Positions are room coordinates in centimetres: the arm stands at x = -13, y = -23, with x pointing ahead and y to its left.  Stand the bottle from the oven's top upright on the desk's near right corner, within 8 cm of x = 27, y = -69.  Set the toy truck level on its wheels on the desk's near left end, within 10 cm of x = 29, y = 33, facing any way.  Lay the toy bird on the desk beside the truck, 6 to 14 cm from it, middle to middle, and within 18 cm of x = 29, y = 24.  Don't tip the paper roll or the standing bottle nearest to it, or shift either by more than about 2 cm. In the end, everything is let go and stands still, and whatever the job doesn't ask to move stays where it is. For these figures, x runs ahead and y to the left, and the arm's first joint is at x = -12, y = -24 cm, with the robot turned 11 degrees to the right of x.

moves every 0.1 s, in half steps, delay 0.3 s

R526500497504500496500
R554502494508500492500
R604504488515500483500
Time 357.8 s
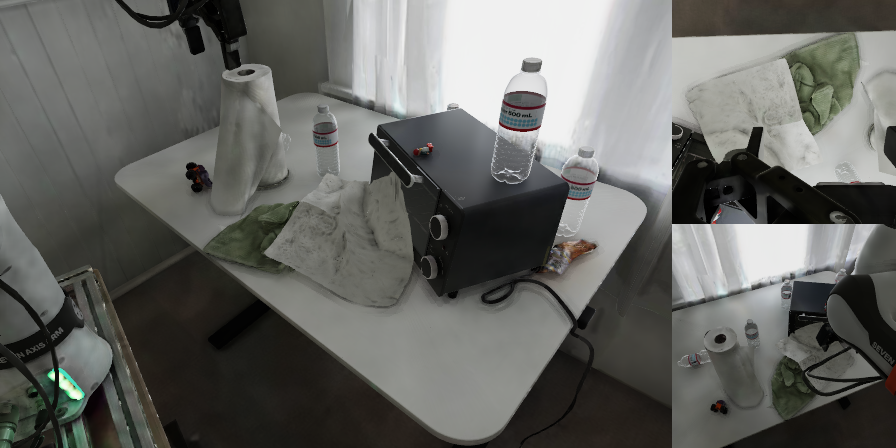C537 R452547414500600508429495570088e361482331

R643506480519498479500
R673508473521498473500
R685510470521498471500
R691510472521498471500
R691510474519496471500
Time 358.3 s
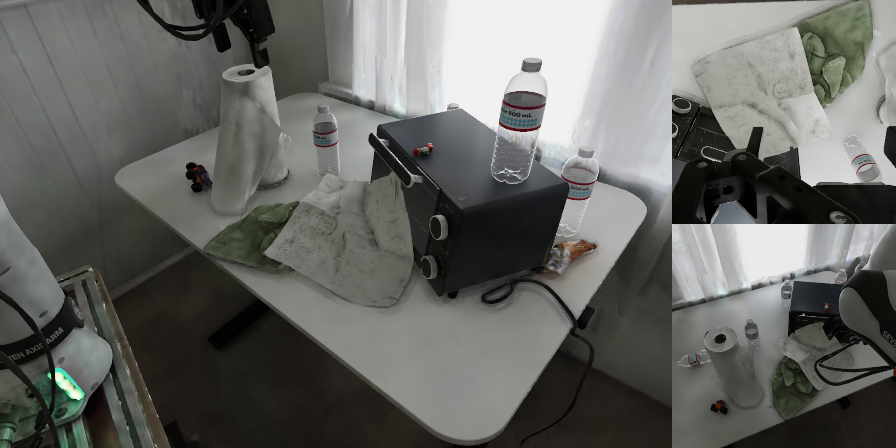C537 R465547414508598517429493570088e364481332

R691506478521496471500
R693502484523496471500
R694500488525496471500
R696498492525496471500
R696498494523496471500
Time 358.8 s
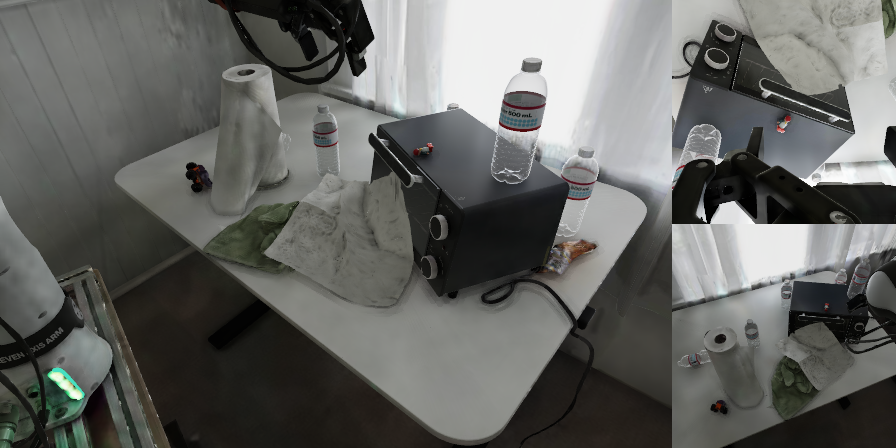C537 R499549408526591531428496570088e375478337

R700500494523496471500
R690506498519498473500
R682512504515498473500
R649524518507498480500
R619532531501498484500
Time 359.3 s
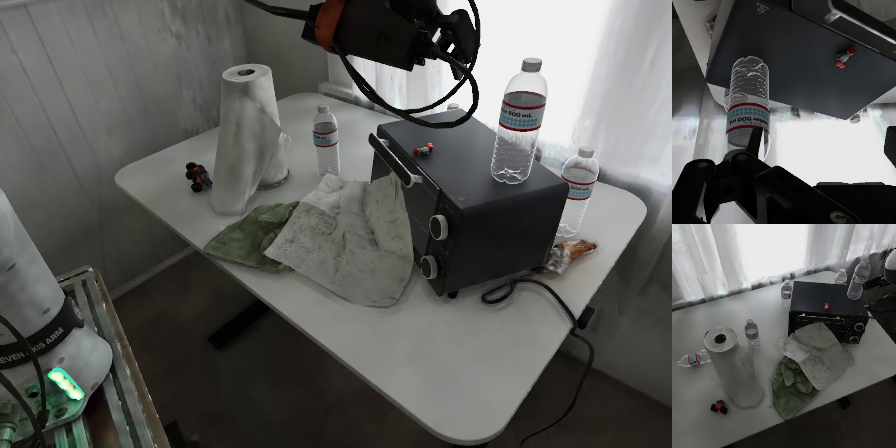C537 R532550405540578547427496569088e394477345

R579524529499498488500
R551508522498498492500
R532494509500498494500
R522484503500498494500
R516484499
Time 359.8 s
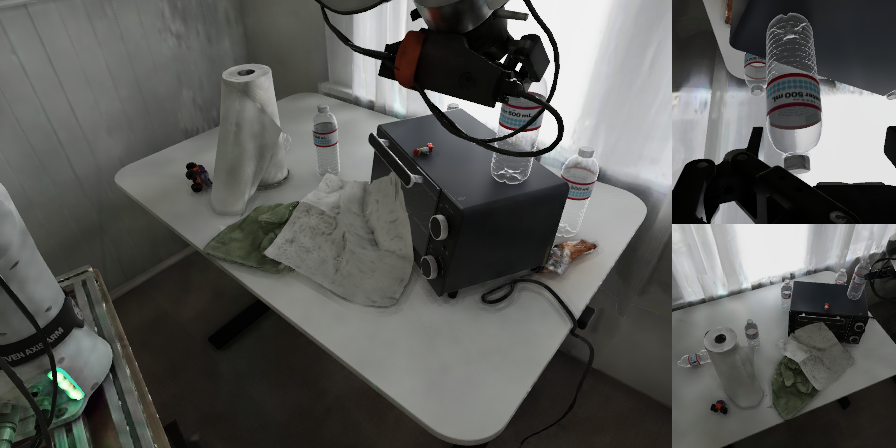C537 R552557407546572552427498568088e409480360

R512486499
R510492500
R506498502
R502502504
R500504504
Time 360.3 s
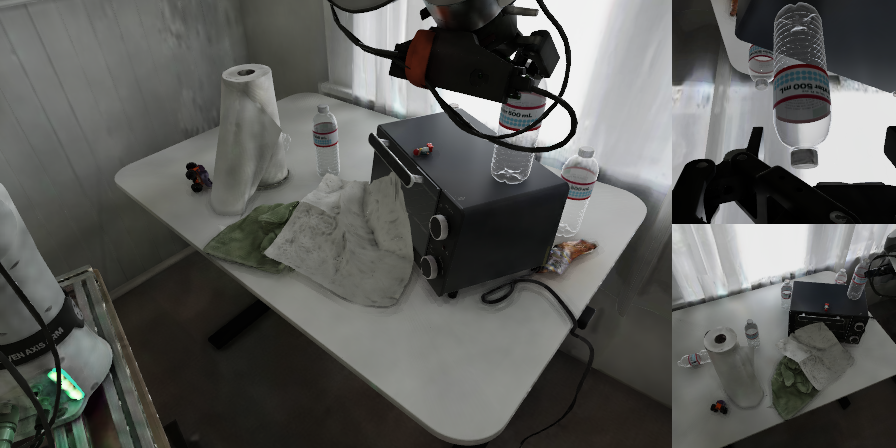C537 R555555408548571552427500568088e411481362

hold
hold
hold
hold
hold
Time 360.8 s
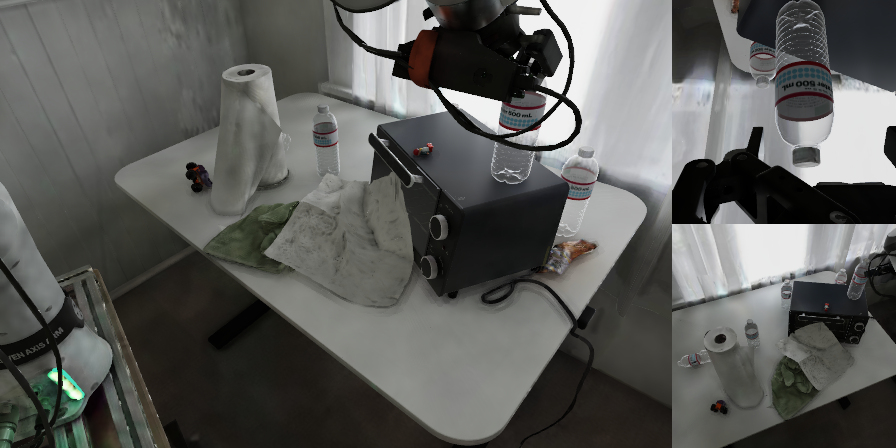C537 R555556408548571552426500568088e412481362

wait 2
R517514513
R535530527
R552552540
R564570549
R562572547
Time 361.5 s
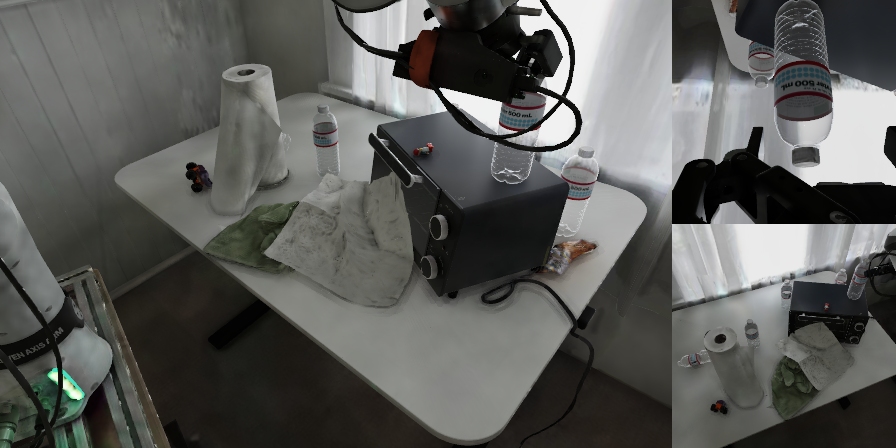C537 R556556409548571552426499568088e413481364

R556564540
R545548526
R537532516
R528518509
R524512505
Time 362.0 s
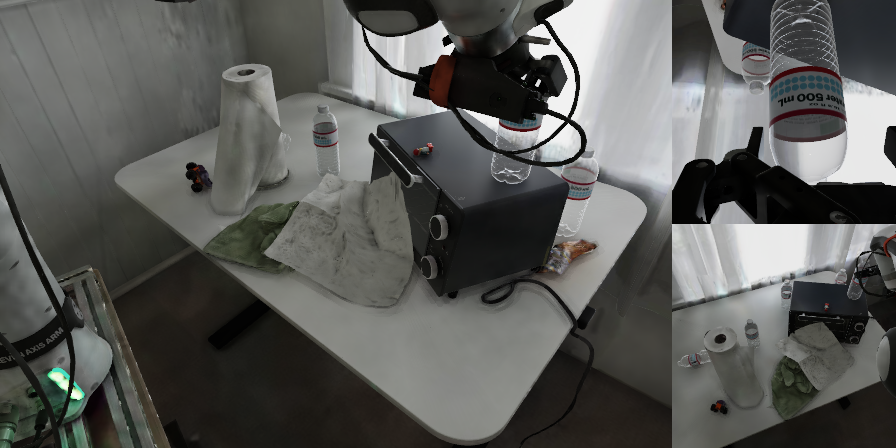C537 R563567417547571552426499567088e421487373

R518506501
R512504499
R510504498502502500460
R508504498502502500460
R506504498502502500460
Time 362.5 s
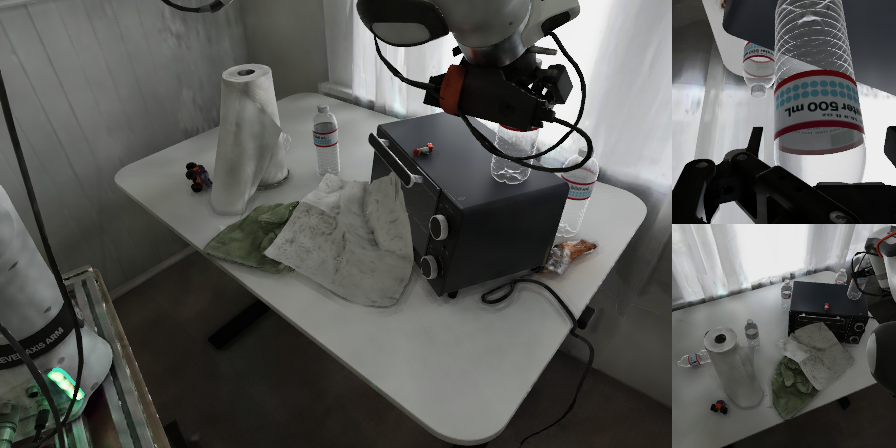C537 R567570420547571552426500567088e425490376

R506504498500502500460
R504504498500502500460
R502506498500500500460
R502486498500500500460
R500466498498500500460
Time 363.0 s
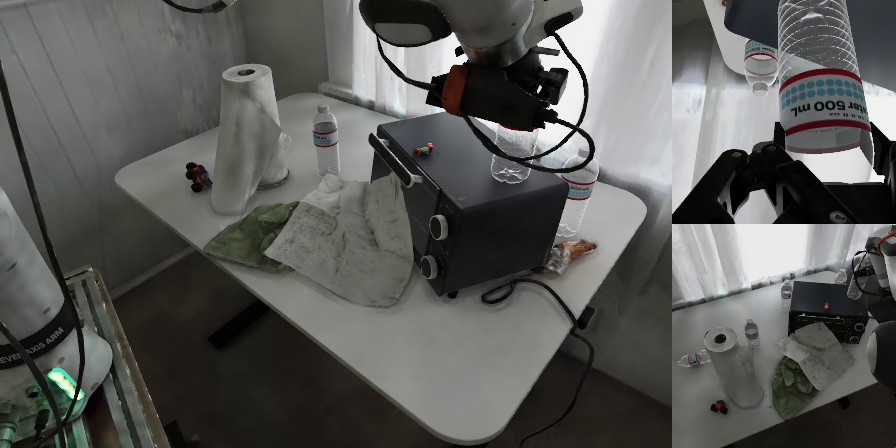C537 R567570420547571552426499568058e426490376

R500446498
R500426498
R498426498
R496434496
R492448494
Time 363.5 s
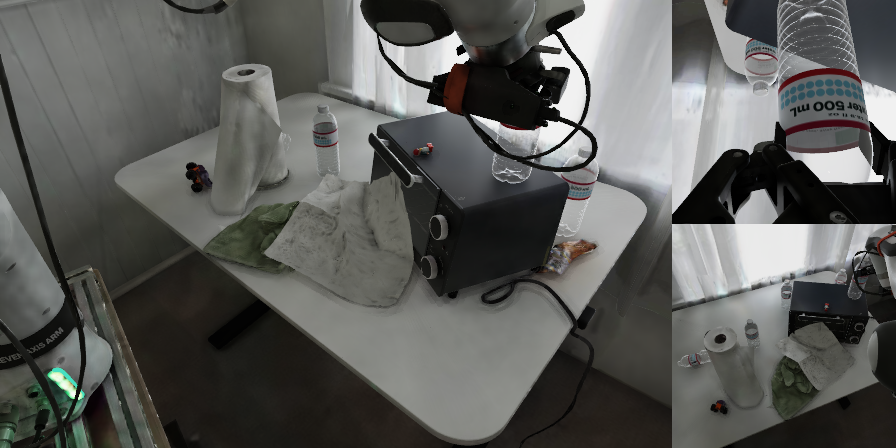C537 R568569420547571552426500567057e426491375

R492458494
R490462494
R490462496
R492464496
R492472500
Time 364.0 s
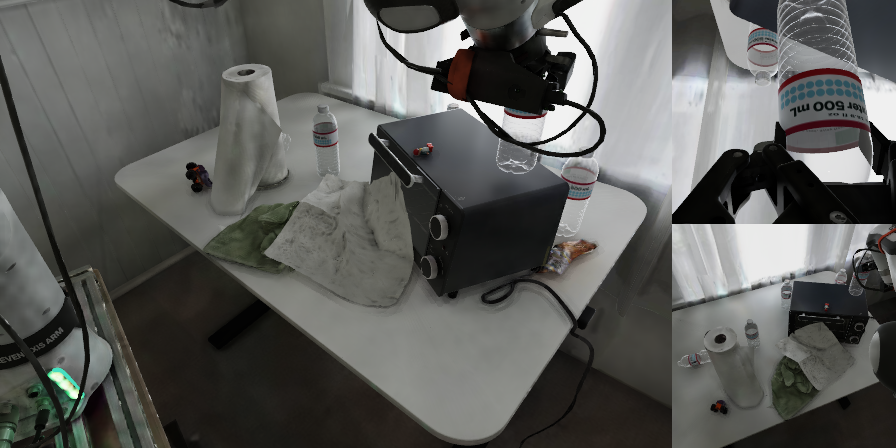C537 R569565420548571552426501567057e425490375

R494486502
R496500504
R496510502
R498512500
R500510498
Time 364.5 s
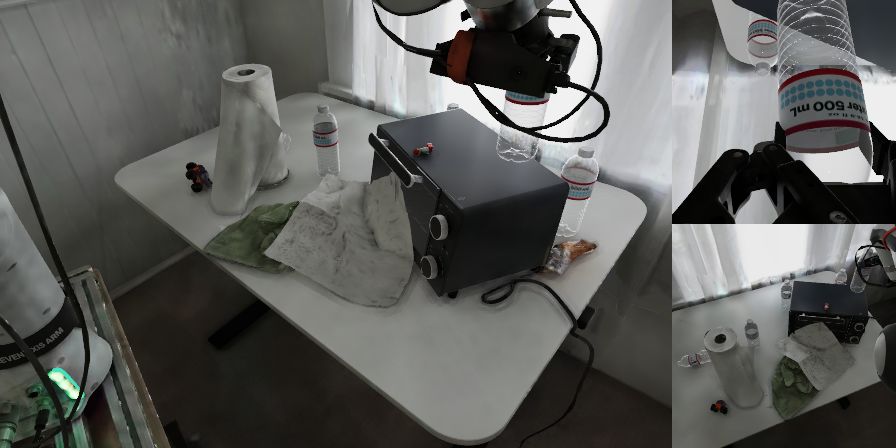C537 R568559419548571552426500568057e423488373

R502506496
R504504496
R504502498
R504500500
hold
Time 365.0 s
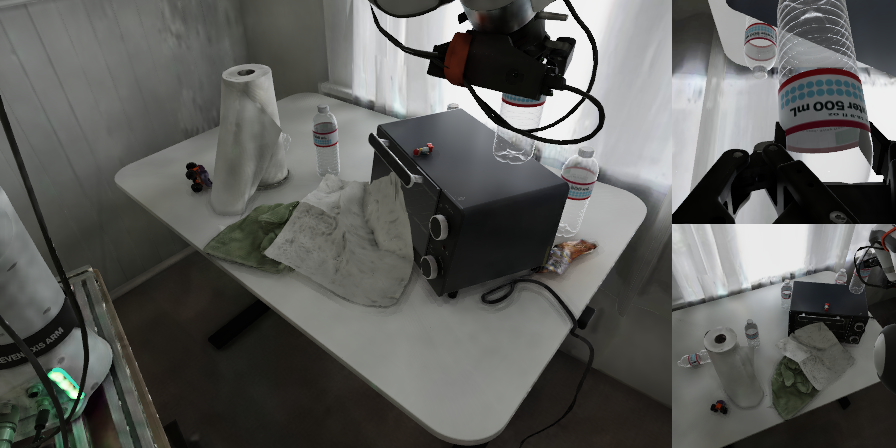C537 R567560420547571552426499567057e423488373

hold
R493502472
R484502445500498498490
R464504397500496498490
R444502358502492498490
R423506333504488498490
R409512328506486500490
R399530336508484500490
R398546350510482500490
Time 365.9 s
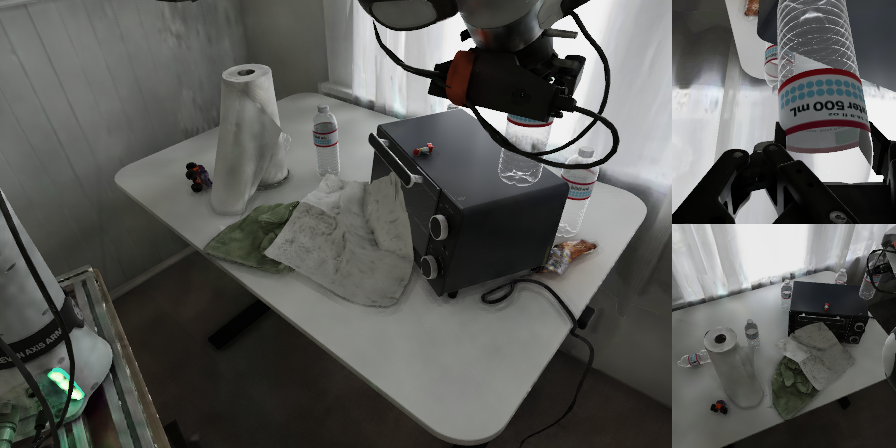C537 R565563404547573550427502568057e421486369

R402574370510482498490
R411592386510484498490
R420614405510484496490
R431630421510486496490
R443646438508486496490
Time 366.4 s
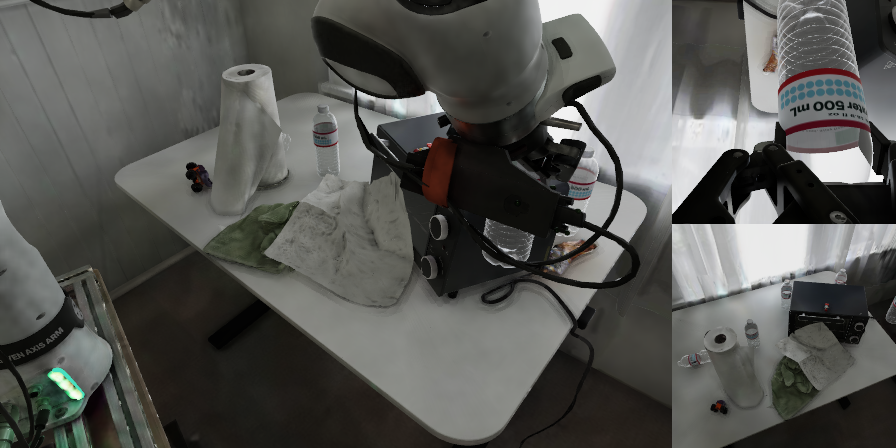C537 R551574370543574552422501562057e416482357

R456658450508488496490
R475644471506490496490
R491626486506494496490
R506592500506496494490
R514564509508498494490
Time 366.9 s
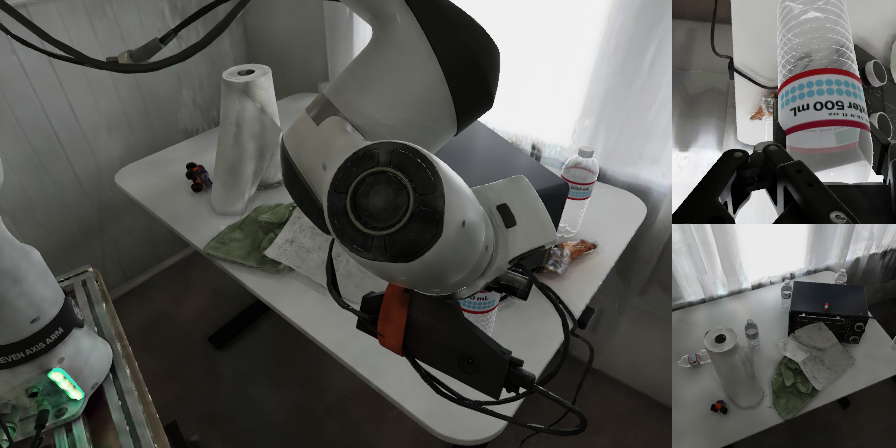C537 R537601354538573557417499556057e422485355

R520538509508498492490
R522520507510500492490
R522510505510500492490
R520504503510500492490
R516502503508500492490
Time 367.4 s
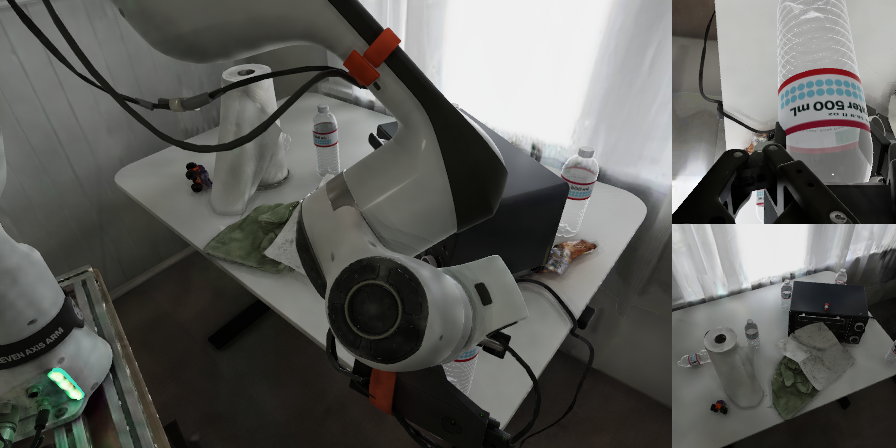C537 R534620352535575557416499554057e433492359

R514502503508500494490
R512502505508502494490
R512502505508502494490
R512502505508502494490
R512502503508500494490
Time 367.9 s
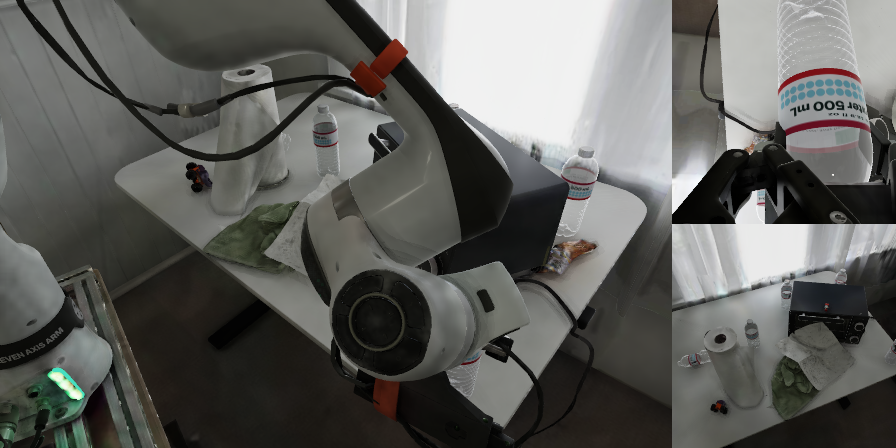C537 R535621352536574557416499554057e435493359

R510502502506500496490
R506502502
R504502502
hold
hold
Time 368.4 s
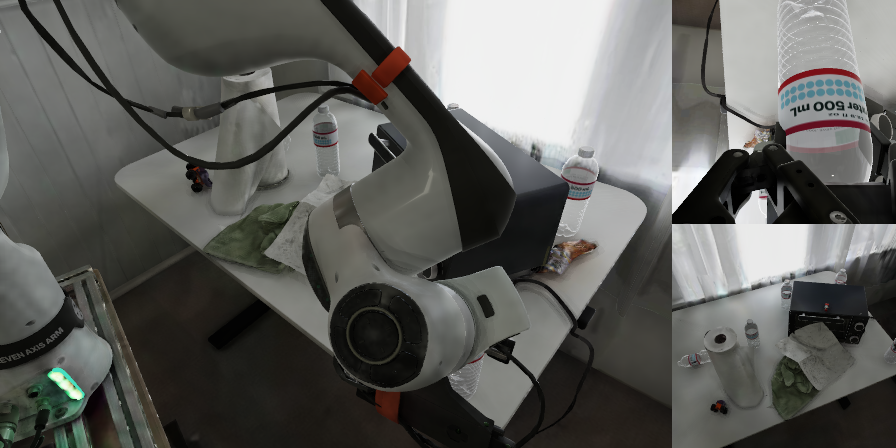C537 R536621353538571559416500554057e436493358

hold
hold
hold
R498500500500500500531
R498500498500500500531
R498500498500500500531
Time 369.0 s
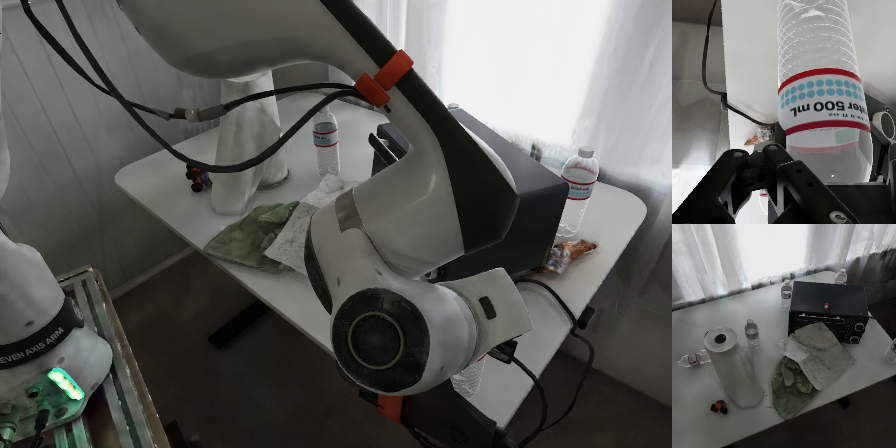C537 R537621353538570560416500554057e436494358

R496500498500500502523
R496502498500500502514
R496502498500500502505
R485482483
R472460465
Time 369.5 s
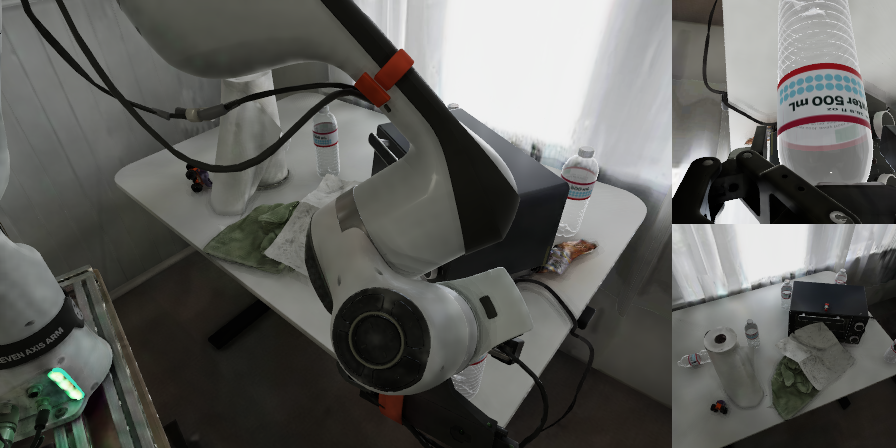C537 R537621353539570560416500554085e436494358

R451422434
R430386413
R394370448496480498500
R362368494494462494500
R343394567490440490500
